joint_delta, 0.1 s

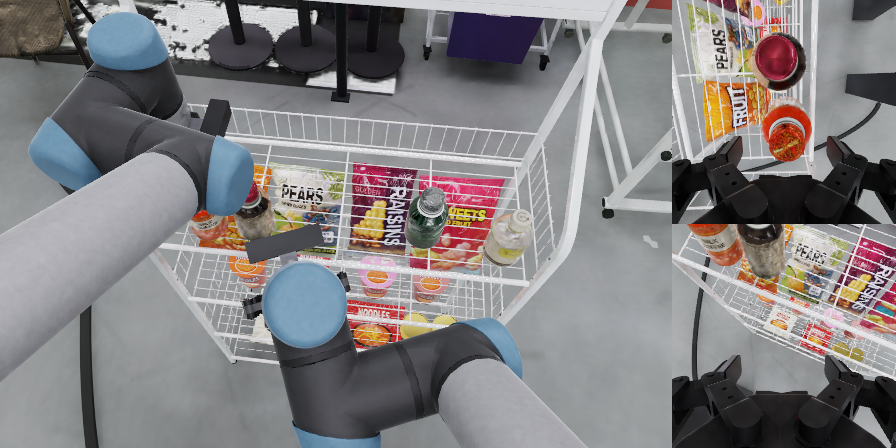R joints -156 -87 132 -159 -90 -1, 390 71 380, 35 17 -92, 42 -91 0, 85. L joints -193 -79 108 -120 -90 77, 542 262 400, 0 0 -100, -100 0 0, 85. Camera 145 -27 1071, 47 7 -88, 14 -99 -1

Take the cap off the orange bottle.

L501502500503498501459
